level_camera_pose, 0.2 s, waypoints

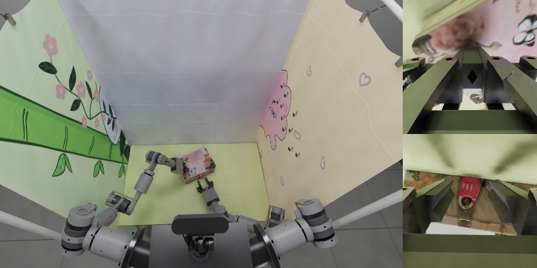R 29 1520 615, -32 42 85, -91 12 -40, 44. L -81 1445 666, 36 90 24, -8 -22 97, 0. Camera 1547, 1 83 56, 100 -1 0
R507880404468542585409512460044 L480861417536590524492478597000

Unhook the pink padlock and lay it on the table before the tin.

R507880405467544584409511459047
